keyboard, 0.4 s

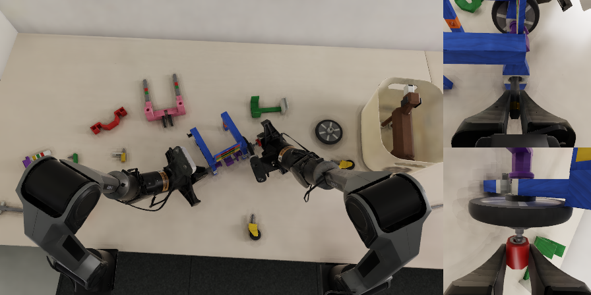R 121 836 356, -34 70 63, -37 -71 60, 22. L -52 841 261, 67 64 37, 48 0 -88, 10. Camera 878, 0 93 37, 100 0 0

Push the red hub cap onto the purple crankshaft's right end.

R> d1 x22 L> x10
